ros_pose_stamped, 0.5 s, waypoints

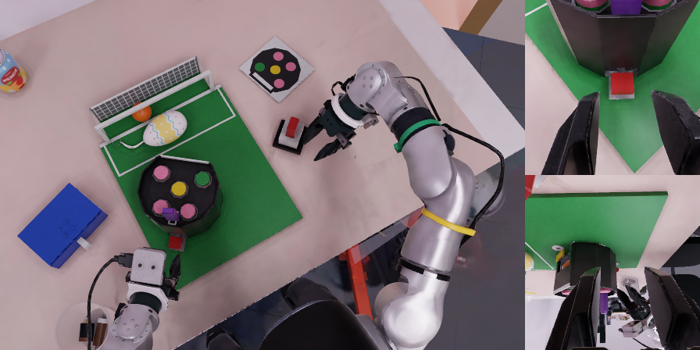R 310 -202 146, -1 59 -81, -100 0 2, 33. L 289 118 85, 60 -49 -63, -64 -77 0, 37. Camera 93 36 915, 27 -17 -95, -52 -85 0
right_pose: {position: {x: 0.3102, y: -0.2020, z: 0.1462}, orientation: {x: -0.670, y: 0.674, z: 0.225, w: 0.215}}
right_gripper: {position: 0.0331}
left_pose: {position: {x: 0.2892, y: 0.1183, z: 0.0850}, orientation: {x: 0.849, y: -0.305, z: 0.406, w: 0.146}}
left_gripper: {position: 0.0374}

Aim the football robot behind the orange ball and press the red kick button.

right_pose: {position: {x: 0.3100, y: -0.2020, z: 0.1461}, orientation: {x: -0.670, y: 0.674, z: 0.225, w: 0.215}}
right_gripper: {position: 0.0337}
left_pose: {position: {x: 0.2874, y: 0.1194, z: 0.0820}, orientation: {x: 0.852, y: -0.303, z: 0.401, w: 0.147}}
left_gripper: {position: 0.0387}
